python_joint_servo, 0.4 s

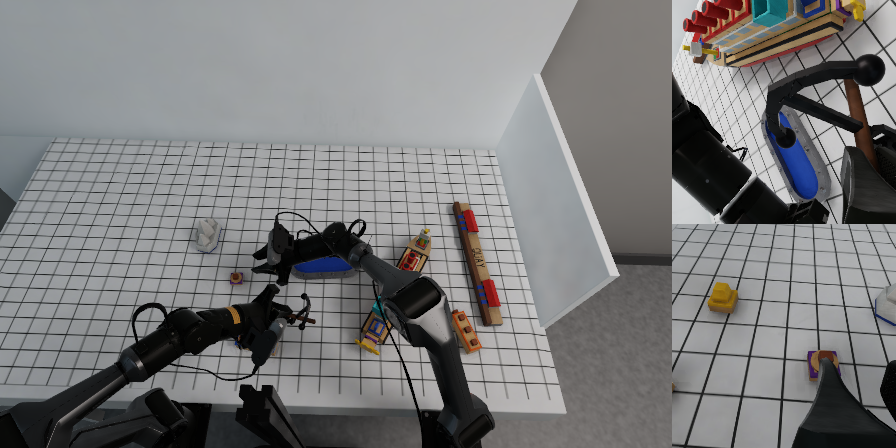R joints 35 127 -95 73 48 -104, 347 154 105, -7 87 -48, 100 7 -1, 32. L joints -43 59 -38 -21 27 105, 196 68 178, 38 -63 -68, -57 42 -71, 9. Camera -101 -35 988, 54 0 -84, 3 -100 2
right.servo_j([0.616, 2.215, -1.661, 1.280, 0.843, -1.821])
right.gripper.move(0.032)
left.servo_j([-0.750, 1.029, -0.657, -0.359, 0.472, 1.832])
left.gripper.move(0.009)

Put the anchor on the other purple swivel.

right.servo_j([0.535, 2.042, -1.522, 1.229, 0.909, -1.781])
right.gripper.move(0.031)
left.servo_j([-0.747, 1.029, -0.656, -0.364, 0.471, 1.835])
left.gripper.move(0.000)
